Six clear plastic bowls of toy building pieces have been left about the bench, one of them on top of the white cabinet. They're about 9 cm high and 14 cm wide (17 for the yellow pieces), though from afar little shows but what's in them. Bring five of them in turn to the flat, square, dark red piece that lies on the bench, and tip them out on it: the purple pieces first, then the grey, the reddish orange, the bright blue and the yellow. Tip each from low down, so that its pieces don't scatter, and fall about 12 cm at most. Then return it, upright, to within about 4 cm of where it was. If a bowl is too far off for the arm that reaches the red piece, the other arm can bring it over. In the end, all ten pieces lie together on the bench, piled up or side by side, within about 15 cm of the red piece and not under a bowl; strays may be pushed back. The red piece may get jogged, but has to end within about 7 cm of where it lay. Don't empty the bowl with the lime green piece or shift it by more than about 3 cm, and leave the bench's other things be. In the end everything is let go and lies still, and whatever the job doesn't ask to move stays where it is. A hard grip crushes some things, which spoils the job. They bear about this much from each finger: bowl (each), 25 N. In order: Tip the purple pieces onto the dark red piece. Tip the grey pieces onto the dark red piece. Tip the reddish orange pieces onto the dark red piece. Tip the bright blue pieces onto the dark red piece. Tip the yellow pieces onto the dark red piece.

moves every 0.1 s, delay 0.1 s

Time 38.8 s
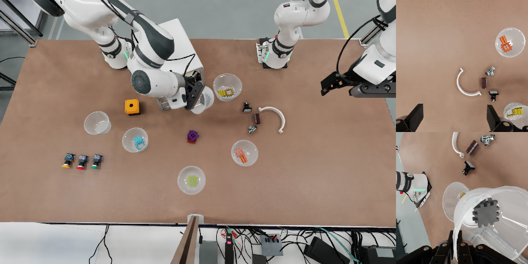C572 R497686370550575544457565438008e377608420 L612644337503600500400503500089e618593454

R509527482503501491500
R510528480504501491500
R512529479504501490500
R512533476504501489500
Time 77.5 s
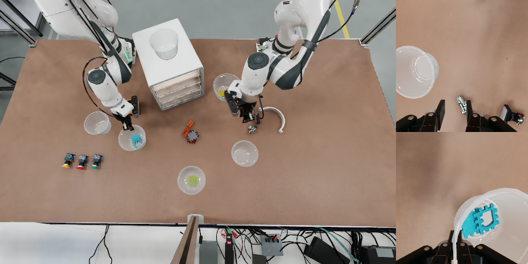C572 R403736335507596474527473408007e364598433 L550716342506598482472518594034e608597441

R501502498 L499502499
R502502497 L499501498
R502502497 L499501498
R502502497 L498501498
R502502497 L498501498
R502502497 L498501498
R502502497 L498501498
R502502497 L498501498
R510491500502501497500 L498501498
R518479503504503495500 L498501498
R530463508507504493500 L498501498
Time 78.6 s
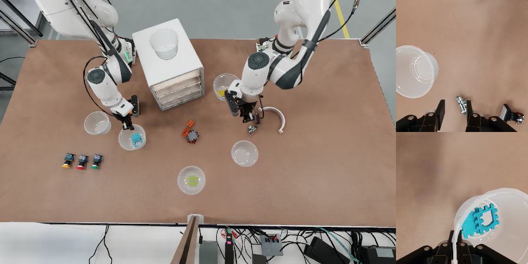C572 R404735335509596475526473407007e365598434 L550716343506598483472518594034e608597441

R536449512508506492500 L498501498
R542440517510508491500 L498501498
R546437520511509490500 L498501498
R549440521513510489500 L498501498
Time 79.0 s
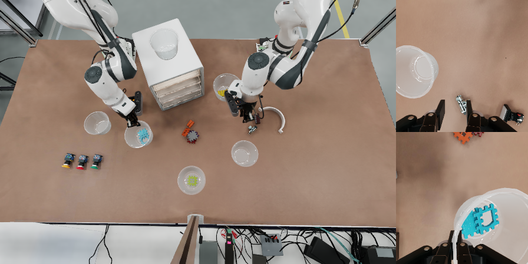C572 R415726338516597482518480404007e366596438 L550716343506598483472518594034e608597441

R552444520514511488500
R549454517514511489500
R545464514514512490500
R540471511514511492500
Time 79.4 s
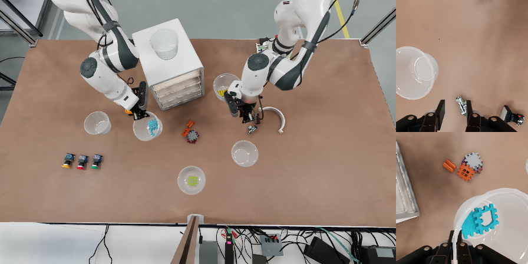C572 R433708345529596496507493400007e367594445 L550716342505598483472518594034e608597440

R541481510515512492500
R545489509516512491500
R540497505514511492500
R542506503516510492500
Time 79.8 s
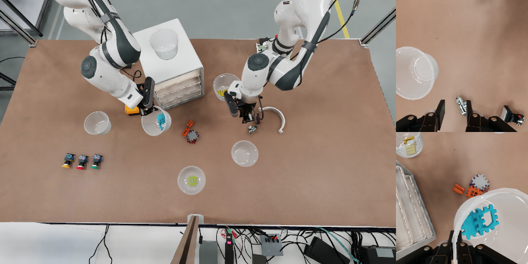C572 R445701350538592506498507400007e368595444 L550716342505598483472518594034e608597440

R544511501518511491500
R539512499516510492500
R541514498518510492500
R544514498519510492500
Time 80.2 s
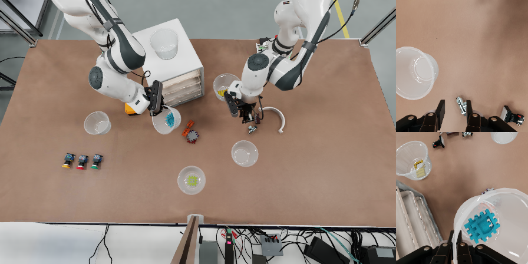C572 R455702352546588514493520402007e369597438 L550716342505598483472518594034e608597440

R538512498517508494500
R541513497518508494500
R543514497520509493500
R536512496517508494500
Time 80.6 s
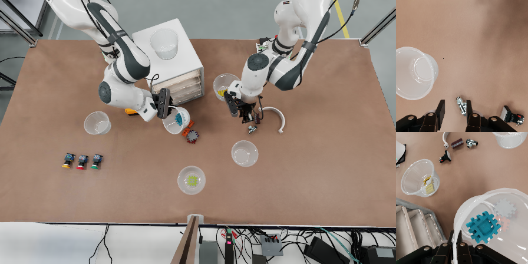C572 R468705354554580526488538408007e371602428 L550716342505598483472518594034e608597440

R538515494519508494500
R541517494522508493500
R533514494518507495500
R536518493520506495500
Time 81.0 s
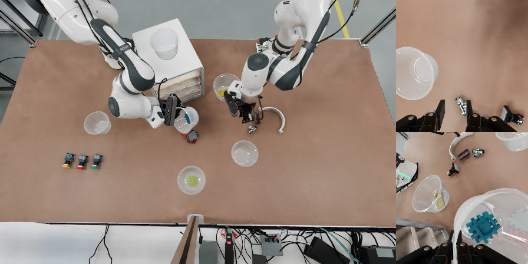C572 R478708355562570535487554417007e372608418 L550716342505598483472518594034e608597440

R539520492522507494500
R532516493518505496500
R534520491520505495500
R536522491522505494500
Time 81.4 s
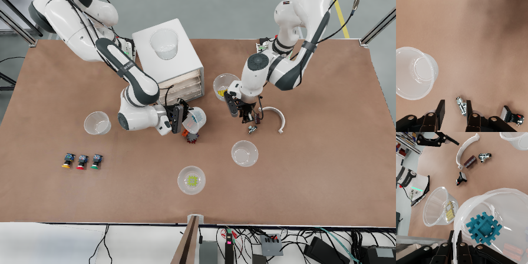C572 R486712355567560543488566426007e374616409 L550716342505598483472518594034e608597440

R533520488525504492500
R528520485526504490500
R515516481524503488500
R504511479521502488500
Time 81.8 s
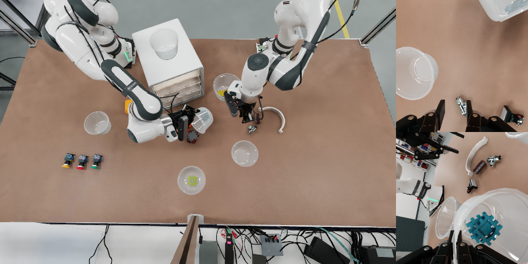C572 R495716353574542553494582443007e376630398 L550716342505598483472518594034e608597440

R497506481517502489500
R493502483514501490500
R492500486512501491500
R492501488511500492500
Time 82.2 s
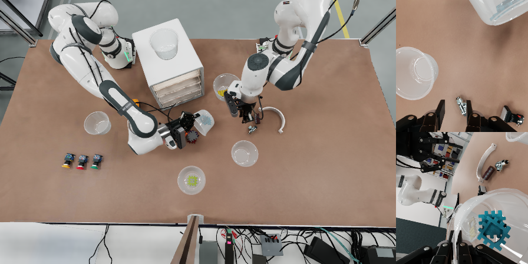C572 R494717349579524557504590457007e374642391 L550716342505598483472518594034e608597440

R492503490511500492500
R492505490511500491500
R492507490511500491500
R492509490511500491500
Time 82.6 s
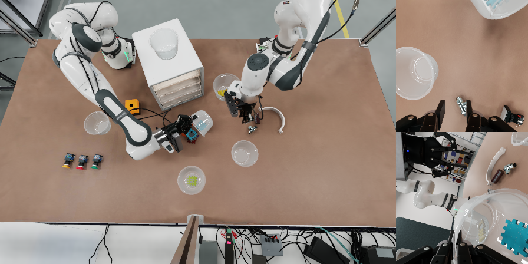C572 R491715346580512559512593465007e372649388 L550716342505598483472518594034e608597440

R491510490511500491500
R491510490511500491500
R492510491510500491500
R493510491509500492500
